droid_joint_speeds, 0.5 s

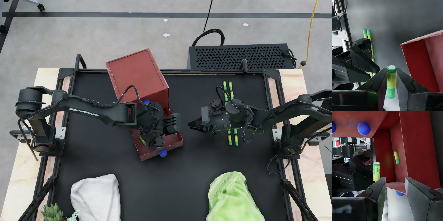R joints -14 86 19 45 -13 84, 57 -92 111, 2 93 -36, 1 -36 -93, 22. L joints 4 104 63 -1 0 97, 34 -27 119, 4 -74 -67, 7 67 -74, 9. Camera -309 -5 1037, 42 1 -91, 1 -100 -1

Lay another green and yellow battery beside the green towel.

[0.00, 0.12, 0.00, 0.23, -0.02, 0.04, 0.71, 0.00, 0.02, 0.00, 0.05, -0.03, -0.05, 1.00]
